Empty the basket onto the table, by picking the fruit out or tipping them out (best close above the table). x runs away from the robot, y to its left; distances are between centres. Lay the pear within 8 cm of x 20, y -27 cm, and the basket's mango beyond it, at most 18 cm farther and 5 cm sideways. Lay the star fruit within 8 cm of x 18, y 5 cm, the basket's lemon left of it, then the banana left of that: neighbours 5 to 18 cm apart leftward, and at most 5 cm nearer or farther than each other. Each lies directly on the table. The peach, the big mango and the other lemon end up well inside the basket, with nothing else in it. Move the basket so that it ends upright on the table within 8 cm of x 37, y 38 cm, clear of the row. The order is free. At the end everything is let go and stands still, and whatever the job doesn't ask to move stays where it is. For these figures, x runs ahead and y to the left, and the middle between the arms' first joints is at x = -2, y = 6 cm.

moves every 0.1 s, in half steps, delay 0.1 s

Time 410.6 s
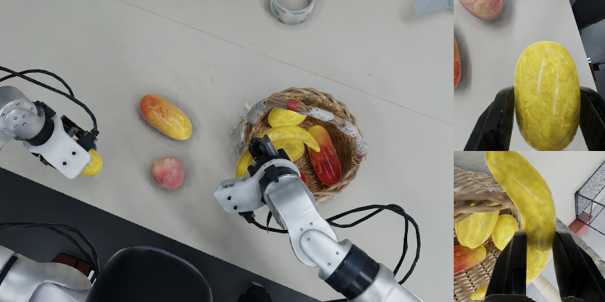C576 R503690297474572565447433552016e548661238 L435706296535592484436512424043e402652263

R391514449505432474490
R398530457505434474490
R402540462503436475490
R410556465502436478490
R417566472500438478490
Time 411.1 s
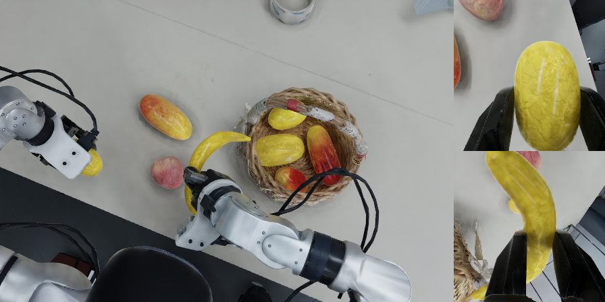C576 R477694288455574550418443510016e540662248 L435706296535592484436512424043e402652263

R417580473499436481490
R416590476499434481490
R426594479499438481490
R435594482500442483490
R442588483501448485490
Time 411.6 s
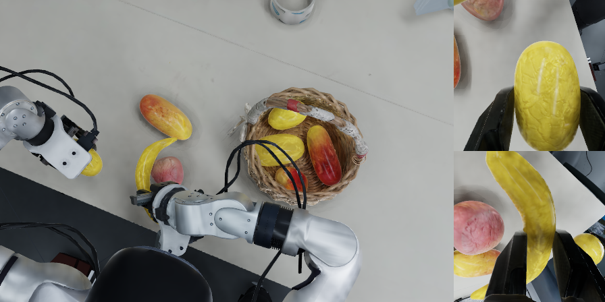C576 R457711282444579526419453466016e526666258 L435706296535592484436512424043e402652263

R446582486501450487490
R452564490505456490490
R460550496507462489490
R472534500506472493490
R479526501504480494490
